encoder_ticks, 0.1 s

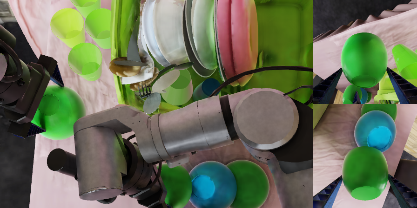R joints -95 -11 89 -91 -93 91 76, 196 -4 82, -11 -41 -91, -89 -37 28, 98. L joints -50 63 -38 -93 86 88 -16, 368 231 114, -8 -20 -98, 94 -34 0, 102. Camera 179 6 974, 22 0 -98, -1 -100 0
965,1920,3062,1016,993,3086,2915,98,1483,2765,1610,989,3030,3047,1871,102

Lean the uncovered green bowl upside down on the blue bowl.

971,1925,3068,1022,1000,3080,2912,57,1483,2765,1610,989,3030,3047,1871,62
